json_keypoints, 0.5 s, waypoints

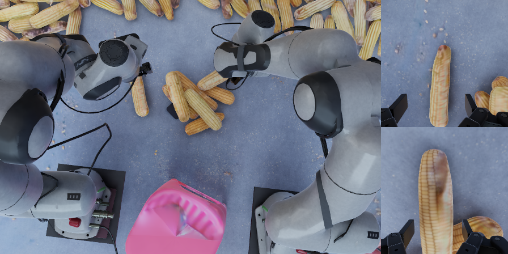R 471 -91 54, -18 21 -96, -76 -65 0, 72. L 396 221 143, 12 5 -99, 37 -93 0, 84. Camera 71 -16 1304, 15 2 -99, 11 -99 0
{"right": {"points": [492.5, -116.3, 169.2, 506.2, -61.4, 53.7, 435.9, -121.5, 53.8]}, "left": {"points": [380.9, 214.6, 262.4, 414.9, 172.4, 143.4, 376.7, 269.0, 143.6]}}

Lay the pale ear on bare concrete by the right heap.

{"right": {"points": [490.9, -112.5, 154.8, 504.6, -58.4, 38.9, 434.6, -119.2, 39.4]}, "left": {"points": [381.6, 215.0, 262.4, 414.6, 173.1, 143.1, 376.5, 269.3, 143.6]}}
